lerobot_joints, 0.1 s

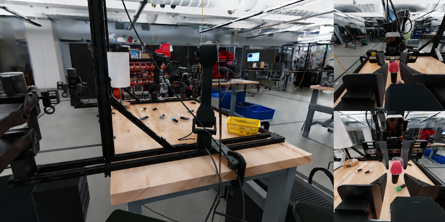R joints -24 99 39 48 -24 -3, 132 -15 154, 2 98 -20, 100 -2 -1, 37. L joints 26 102 45 50 25 3, 132 -9 184, -2 -99 -10, -100 1 0, 25. Camera -321 -1032 351, 27 92 -27, 96 -28 0
{"right_j1.pos": -24.3, "right_j2.pos": 99.3, "right_j3.pos": 39.3, "right_j4.pos": 48.4, "right_j5.pos": -23.8, "right_j6.pos": -3.5, "right_grip.pos": 46, "left_j1.pos": 25.8, "left_j2.pos": 102.2, "left_j3.pos": 45.2, "left_j4.pos": 50.3, "left_j5.pos": 25.4, "left_j6.pos": 3.4, "left_grip.pos": 31}

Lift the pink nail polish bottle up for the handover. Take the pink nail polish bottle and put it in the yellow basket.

{"right_j1.pos": -24.3, "right_j2.pos": 99.3, "right_j3.pos": 39.3, "right_j4.pos": 48.4, "right_j5.pos": -23.8, "right_j6.pos": -3.5, "right_grip.pos": 0, "left_j1.pos": 25.8, "left_j2.pos": 102.2, "left_j3.pos": 45.2, "left_j4.pos": 50.3, "left_j5.pos": 25.4, "left_j6.pos": 3.4, "left_grip.pos": 0}
